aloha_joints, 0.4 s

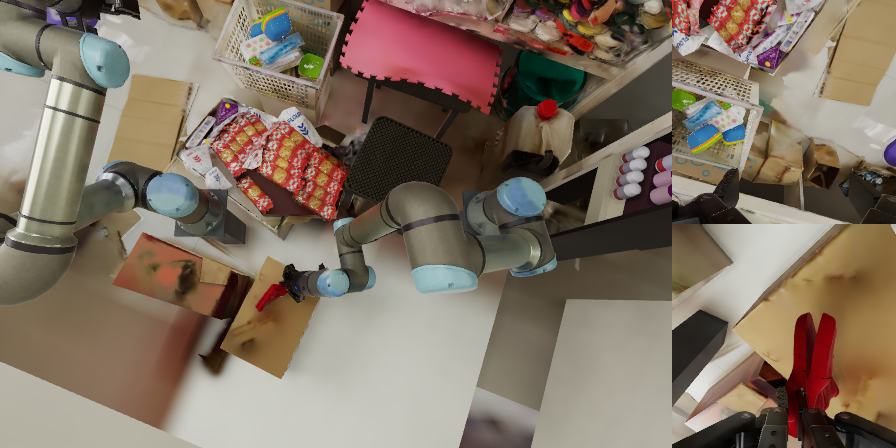R joints 190 -39 107 -193 -98 -15, -225 205 322, 2 57 -82, -91 -32 -25, 8. L joints 73 -127 111 -103 -83 -16, 369 537 841, 49 -1 -87, -2 100 -2, 88. Camera -267 29 1540, 20 0 -98, 1 -100 0
[1.276, -2.222, 1.938, -1.796, -1.443, -0.277, 1.00, 3.320, -0.679, 1.863, -3.366, -1.706, -0.257, 0.10]

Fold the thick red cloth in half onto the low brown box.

[1.276, -2.222, 1.938, -1.796, -1.443, -0.277, 1.00, 3.363, -0.614, 1.810, -3.328, -1.684, -0.661, 0.00]
